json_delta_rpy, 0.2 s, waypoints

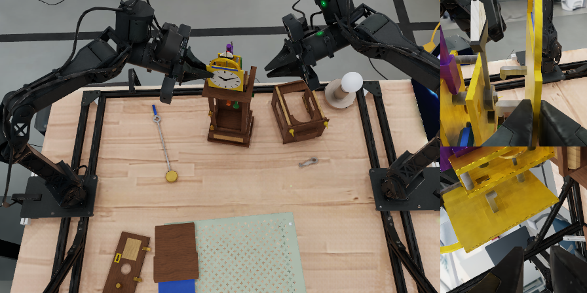R 189 -96 362, -31 91 -29, -31 -39 -87, 14. L 184 45 367, -19 -95 -25, -98 21 -4, 3. Camera -287 1 1009, 41 3 -91, -1 -100 -4

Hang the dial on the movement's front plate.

{"right": {"position": {"x": -0.2, "y": -0.2, "z": -0.3}, "rotation": {"roll": -0.1, "pitch": -0.1, "yaw": 0.1}}, "left": {"position": {"x": 3.5, "y": -0.3, "z": 1.7}, "rotation": {"roll": 0.0, "pitch": 0.0, "yaw": 0.1}, "grip": 0.00}}
